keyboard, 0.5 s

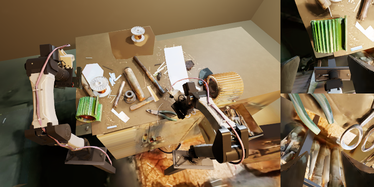R 255 822 379, -21 95 22, 74 1 67, 58. L -354 609 437, 2 89 45, 100 -1 -3, 87. Camera 1064, 0 84 54, 100 0 0

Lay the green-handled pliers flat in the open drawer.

R> a52 f2 w19 k2 q15
